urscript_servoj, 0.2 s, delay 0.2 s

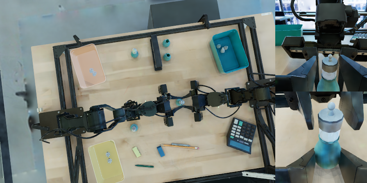R joints 0 111 20 62 1 0, 13 -75 26, 5 88 -48, 100 -5 1, 28. L joints 3 129 48 75 1 2, 13 -64 79, 2 -99 -11, -100 -2 -2, 31. Camera 34 131 1009, 6 -1 -100, -15 -99 0
servoj([0.0020, 1.9303, 0.3577, 1.0903, 0.0261, 0.0032]) # right
rq_move(165) # right
servoj([0.0481, 2.2517, 0.8367, 1.3152, 0.0115, 0.0326]) # left
rq_move(157) # left

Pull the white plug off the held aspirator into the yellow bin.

servoj([0.0019, 1.9293, 0.3570, 1.0902, 0.0262, 0.0032]) # right
rq_move(207) # right
servoj([0.0479, 2.2356, 0.8347, 1.3016, 0.0099, 0.0326]) # left
rq_move(237) # left
